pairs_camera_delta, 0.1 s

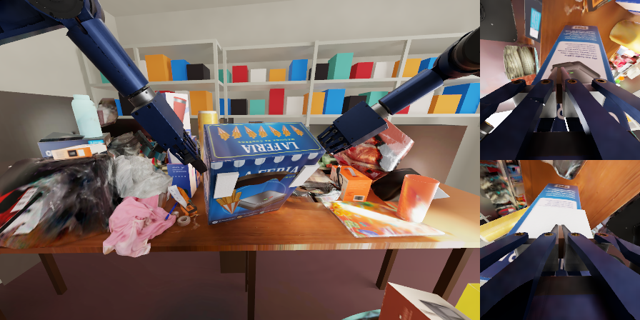R 220 -16 484, -64 54 55, 27 82 -50, 0. L -98 17 390, 38 68 63, -27 -57 78, 0. Base. Camera 401, -1 -96 -28

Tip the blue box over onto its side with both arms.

R: position x=+3 y=+7 z=-9 rotation rx=-1.2 ry=+0.1 rz=-0.6 | L: position x=+3 y=+7 z=-9 rotation rx=-1.4 ry=-0.1 rz=-0.5
